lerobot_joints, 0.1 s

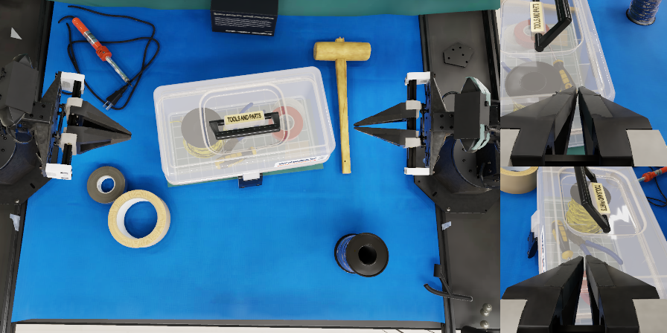R joints -2 -55 69 -2 6 -11, 15 -194 225, 5 94 -34, 98 2 21, 0. L joints -1 -52 69 -4 4 -1, -7 186 219, -3 -93 -36, -100 -1 9, 0. Camera -168 10 793, 20 -4 -98, 2 -100 5
{"right_j1.pos": -2.5, "right_j2.pos": -54.9, "right_j3.pos": 68.8, "right_j4.pos": -2.2, "right_j5.pos": 6.0, "right_j6.pos": -10.7, "right_grip.pos": 0, "left_j1.pos": -1.0, "left_j2.pos": -51.9, "left_j3.pos": 68.6, "left_j4.pos": -4.4, "left_j5.pos": 4.4, "left_j6.pos": -1.4, "left_grip.pos": 0}

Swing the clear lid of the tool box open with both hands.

{"right_j1.pos": -4.0, "right_j2.pos": -51.2, "right_j3.pos": 67.3, "right_j4.pos": -0.9, "right_j5.pos": 13.7, "right_j6.pos": -14.0, "right_grip.pos": 0, "left_j1.pos": -2.6, "left_j2.pos": -46.0, "left_j3.pos": 65.6, "left_j4.pos": -1.1, "left_j5.pos": 11.4, "left_j6.pos": -8.2, "left_grip.pos": 0}
